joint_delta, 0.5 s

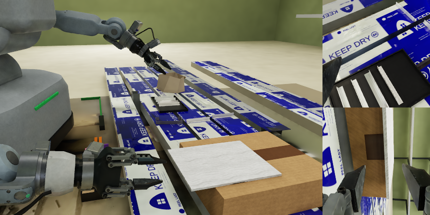R joints -73 37 -25 77 -37 -9 51, 377 -302 160, 95 28 -17, 17 5 98, 44. L joints 93 -64 -46 -107 -17 25 23, 417 338 228, 78 -20 -59, -25 -97 0, 101. Camera 379 -722 448, 1 94 -34, 100 -1 0

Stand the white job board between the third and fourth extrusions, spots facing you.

R552533503493500489445496
